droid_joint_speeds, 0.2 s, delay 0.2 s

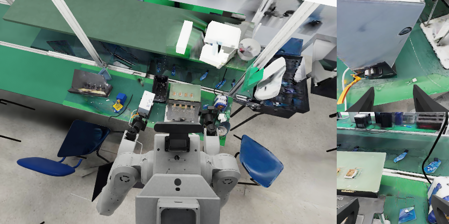R joints 31 -4 -3 127 -5 -25 1, 444 -246 191, 94 2 -34, 2 -100 0, 90. L joints -40 24 3 -135 6 46 13, 350 227 158, 68 -25 -69, -41 -91 -8, 47. Camera 8 28 1436, 30 1 -95, 1 -100 -1

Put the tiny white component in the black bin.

[0.00, 0.00, 0.00, 0.00, 0.00, 0.00, 0.00, 0.01, 0.17, 0.53, -0.23, 0.16, -0.04, -0.12, 0.36, 0.67]
